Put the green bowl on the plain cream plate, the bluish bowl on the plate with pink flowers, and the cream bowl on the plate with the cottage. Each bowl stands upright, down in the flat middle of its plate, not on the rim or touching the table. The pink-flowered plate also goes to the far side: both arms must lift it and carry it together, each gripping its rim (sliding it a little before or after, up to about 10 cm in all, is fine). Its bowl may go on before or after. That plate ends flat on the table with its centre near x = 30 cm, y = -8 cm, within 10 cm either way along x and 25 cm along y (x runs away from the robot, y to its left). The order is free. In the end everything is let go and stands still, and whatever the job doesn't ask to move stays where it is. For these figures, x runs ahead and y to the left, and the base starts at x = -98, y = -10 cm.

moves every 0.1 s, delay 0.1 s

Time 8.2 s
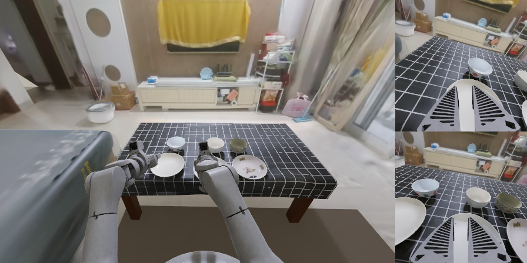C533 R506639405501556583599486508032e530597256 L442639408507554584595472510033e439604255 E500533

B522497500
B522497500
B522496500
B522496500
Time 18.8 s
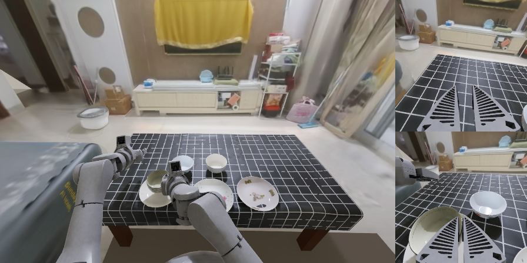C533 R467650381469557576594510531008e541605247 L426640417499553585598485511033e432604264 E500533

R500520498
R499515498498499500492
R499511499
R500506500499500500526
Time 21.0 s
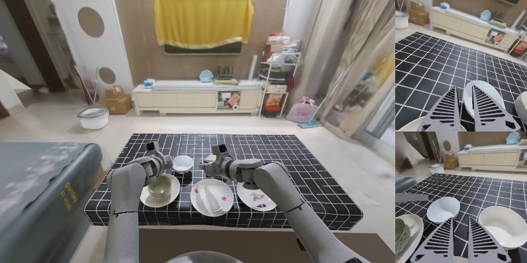C533 R512645402455557568588513547032e574604267 L463645406506560579594471515033e452608259 E500533

R566500543502495500500 L502502499
R566499542502496500500 L503502499
R552498533501497499500 L502502499e489500500
R538498524501498499500 Le487500500
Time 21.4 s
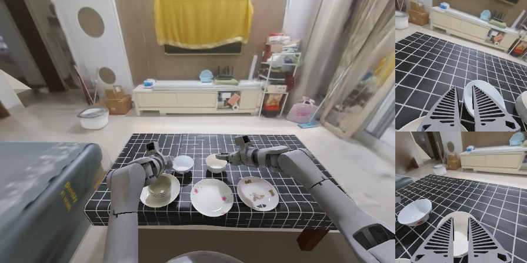C533 R535645417450556566584514553032e587597278 L465645406507560579594469515033e451608259 E500533

R518499512 L495502499
R507500505
hold
hold
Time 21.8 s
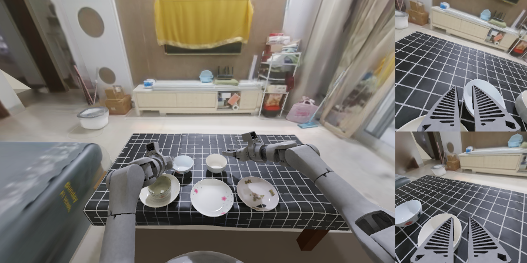C533 R539645420449556566583513553032e589594281 L464645405506561579594471515033e449608259 E500533

hold
hold
hold
hold
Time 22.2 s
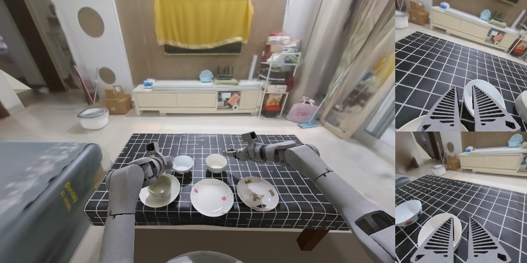C533 R539645420449556565583513554032e589594281 L464645405506561579594470515033e449608259 E500533

hold
R497511503 L503510505
R493522506 L505521511
R489525506 L505525513
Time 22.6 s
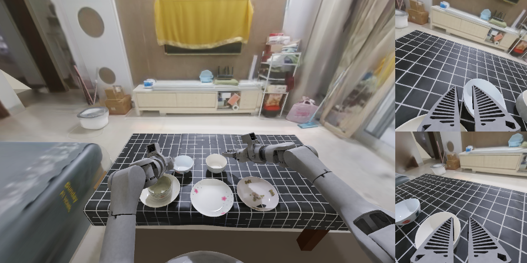C533 R539650421449556565583513554032e588594282 L465650407507561579594470515033e448608259 E500533

R489523507 L503522513
R491516506 L502515510
R493510504 L501509508e492498506
R496504502500499500467 L500502505500500501468e492498505
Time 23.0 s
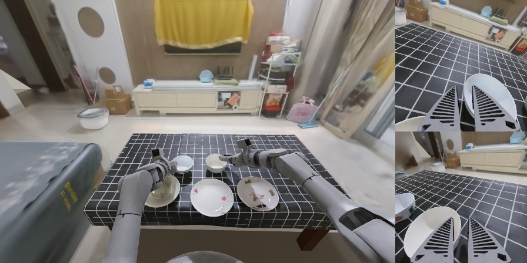C533 R536657423449556566583513554032e583595284 L467657410507561579594470515033e447607261 E500533

R498501501500499500467 L497499503500500501468
R499498501500500500487 L499498502501500500487
R499498500500500500493 L500498501501501500495
R499499500500500500493 L501498502500501500495
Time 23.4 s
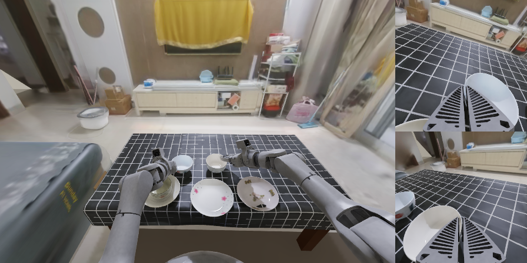C533 R535658423449556565583513554007e583594285 L466657411506561579594471515005e446607262 E500533

R499499500500500500493 L501499501500500500495
R500488500 L502487500
R501477499500501500493 L502475499
R514469487500507501493 L514468485
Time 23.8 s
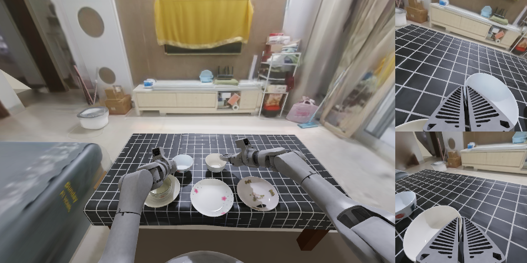C533 R535653424449556565583512554007e584596282 L467654410506561579595471515005e447607260 E500533

R524469474500511501493 L524465472501501500495
R534488454499515500493 L538481454500503499495
R541502443498519500493 L543495444
R542512436497519500493 L544504440499502500495
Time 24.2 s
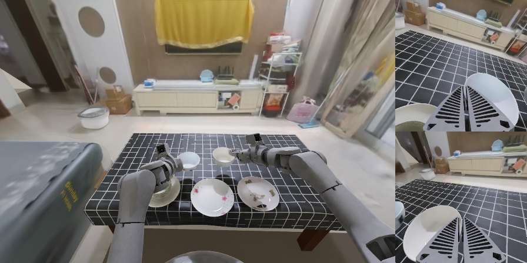C533 R551642411466555576594512533007e588601265 L481644395509560579595471512005e453609250 E500533

R540512435498519501493 L541505440e504502450
R541511436498520501493e475515427 L538505442499501500495e499499453
R540511437498520501493e468509430 L535505444
R540509441498520501493 L526504458
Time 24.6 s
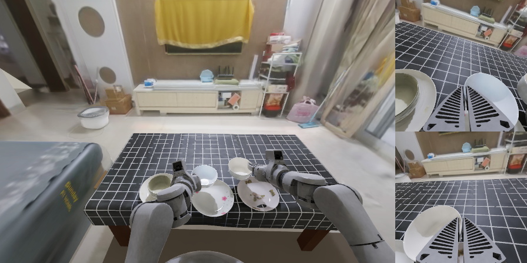C533 R569644388489555583599512505007e582607238 L500644372511561579595470509005e456609233 E500533

R540508443499520501493 L516503471
R531506457499515501493 L504501486e492499491
R522504469499510501493 L499500496e489501500
R513501485500505500493 L496499501
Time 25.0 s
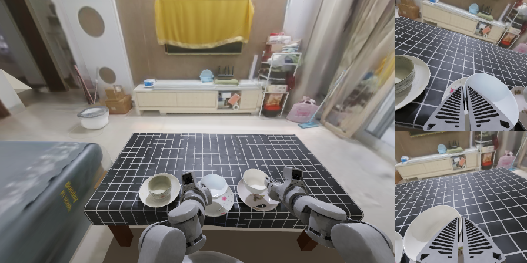C533 R582646371506557582598513484007e573607221 L504646364510562578595471511005e456608226 E500533

R505500494 L500497502
R503499499 L500497501
R503498500 L500498501
R503498500 L500498501
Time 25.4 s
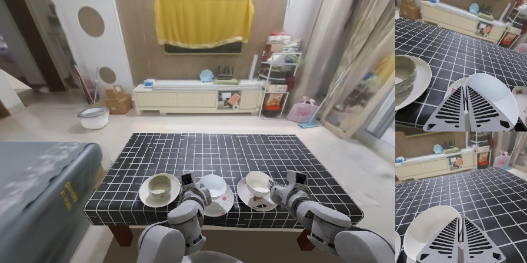C533 R583646370507557582598513483007e572606218 L504646364510561578595471510005e455608226 E500533

R503499500
R503499500
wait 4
R500509499 L500509500
R500518498 L500518499
